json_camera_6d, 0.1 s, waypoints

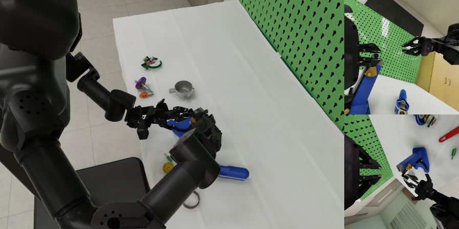R 122 5 969, 16 -46 87, -69 -69 -23, 16. L 52 -5 1086, 95 -8 -30, 23 82 52, 15. Camera 1050, 0 -61 -79
{"right": {"position": [0.122, 0.005, 0.969], "rotation": [-0.707, 0.563, 0.428, -0.688, -0.687, -0.232], "gripper": 0.016}, "left": {"position": [0.052, -0.005, 1.086], "rotation": [-0.206, 0.563, -0.801, 0.229, 0.823, 0.520], "gripper": 0.015}}

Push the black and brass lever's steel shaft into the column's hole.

{"right": {"position": [0.122, 0.004, 0.969], "rotation": [-0.707, 0.561, 0.430, -0.688, -0.687, -0.234], "gripper": 0.016}, "left": {"position": [0.052, -0.005, 1.086], "rotation": [-0.201, 0.565, -0.800, 0.230, 0.821, 0.522], "gripper": 0.031}}
